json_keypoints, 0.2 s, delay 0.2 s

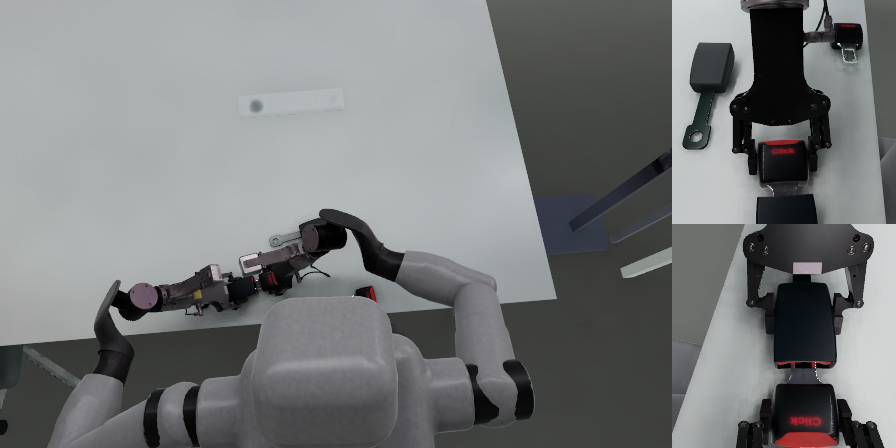R 289 145 20, -15 57 -81, 97 24 0, 53. L 268 228 19, 17 -70 -69, -97 -23 0, 49. Camera 25 -13 1211, 32 -1 -95, -8 -100 -1
{"right": {"points": [306.2, 75.8, 116.4, 253.4, 135.7, 19.6, 324.2, 153.4, 19.4]}, "left": {"points": [248.2, 312.5, 102.6, 234.5, 220.4, 19.3, 302.1, 236.3, 19.5]}}

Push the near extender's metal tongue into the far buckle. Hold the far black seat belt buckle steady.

{"right": {"points": [304.3, 82.9, 117.0, 257.8, 144.6, 20.4, 315.5, 159.2, 20.3]}, "left": {"points": [248.5, 312.4, 102.7, 241.2, 221.9, 19.5, 295.5, 234.6, 19.6]}}
